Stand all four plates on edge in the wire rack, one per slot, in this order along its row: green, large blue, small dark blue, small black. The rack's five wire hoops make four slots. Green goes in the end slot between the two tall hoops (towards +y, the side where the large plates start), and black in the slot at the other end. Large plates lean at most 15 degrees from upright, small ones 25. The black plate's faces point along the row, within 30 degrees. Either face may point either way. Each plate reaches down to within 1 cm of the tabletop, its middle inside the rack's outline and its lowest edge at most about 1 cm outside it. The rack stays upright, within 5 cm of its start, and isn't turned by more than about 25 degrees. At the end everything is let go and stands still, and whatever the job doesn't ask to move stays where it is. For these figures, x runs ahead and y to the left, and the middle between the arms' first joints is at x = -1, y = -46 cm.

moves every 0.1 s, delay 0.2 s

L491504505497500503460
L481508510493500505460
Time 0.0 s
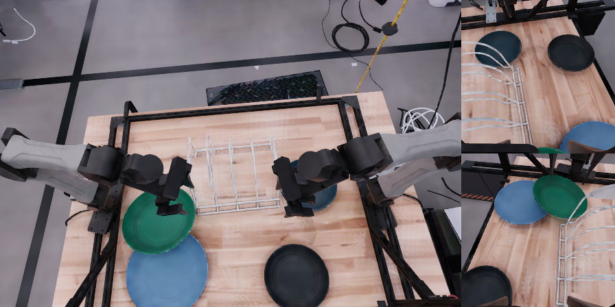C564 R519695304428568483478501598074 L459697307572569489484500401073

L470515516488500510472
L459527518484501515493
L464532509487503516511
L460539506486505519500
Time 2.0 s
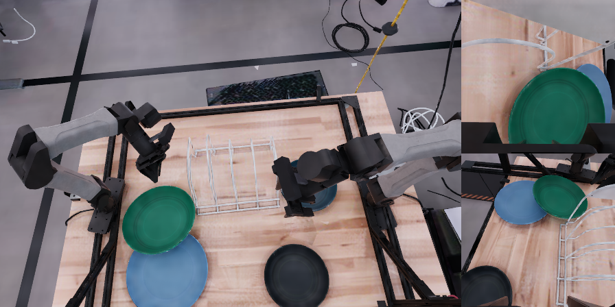C564 R519695304428568483478501598074 L423728335545575452503445416032

L471533502480502514500
L474527500482502512500
L477523500484502512500
L481516501488502509500
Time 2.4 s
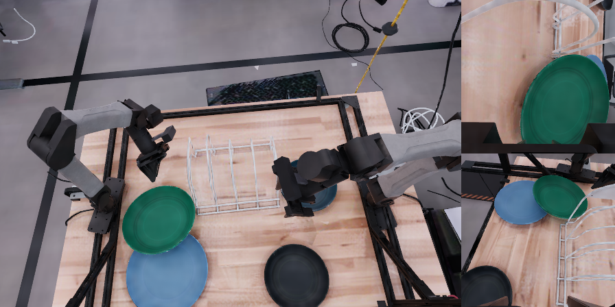C564 R519695304428568483478501598074 L417738338538570440509433427032

L485513501490502509500
L486511498490502509500
L486511496489502509500
L486509495489501509500
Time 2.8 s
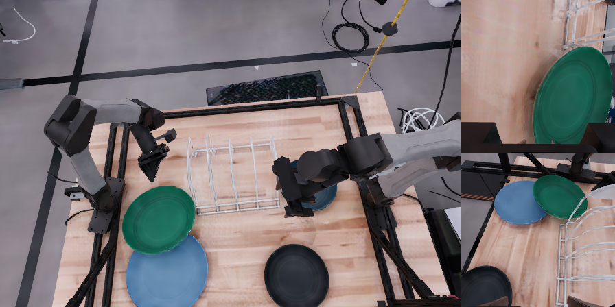C564 R519695304428568483478501598074 L414744341534567433513427433032

L486508495489501509500
L486507495490501509500
L487506495490501508500
L487504494491501508500
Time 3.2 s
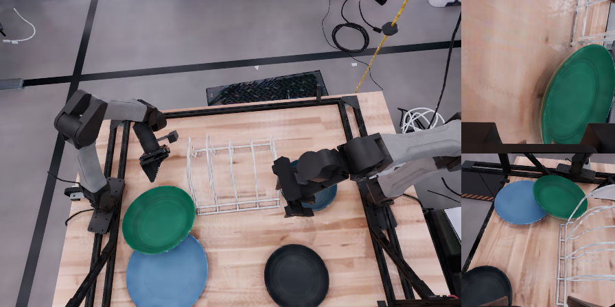C564 R519695304428568483478501598074 L413748342531564430516424437032

L488502493492501507500
L489500492493501506500
L489499492493501505500
L490498492493500505500
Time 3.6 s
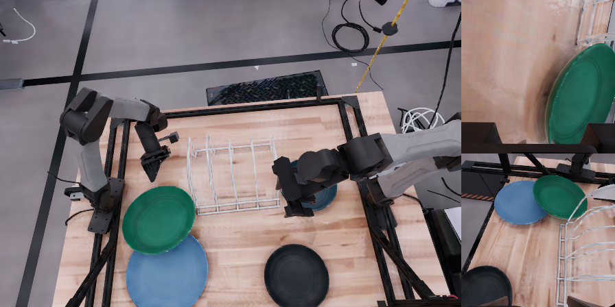C564 R519695304428568483478501598074 L412750342529563428518422439032

L490498492493500505500
L490498492493501505500
L491499492494501504500
L494499495496501503500
L497499497
